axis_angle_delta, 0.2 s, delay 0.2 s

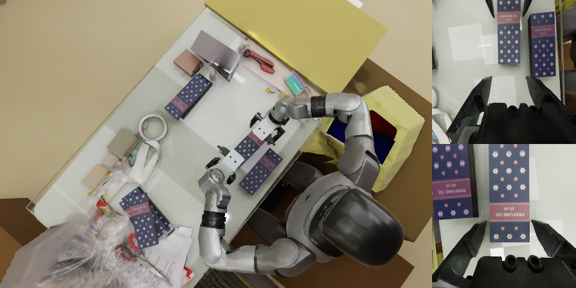R 245 -125 17, 5 46 -88, 99 -11 -1, 78. L 265 45 89, -4 -41 -91, -99 13 -2, 59. Camera 239 115 1131, 9 -10 -99, -78 -63 -1

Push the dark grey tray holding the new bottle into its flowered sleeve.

right position: 0.0 -1.1 4.2; rotation: -0.54 -0.20 0.82 0.4; gripper: 7.9
left position: 0.0 0.7 -0.3; rotation: 0.37 0.57 0.73 2.3; gripper: 6.0
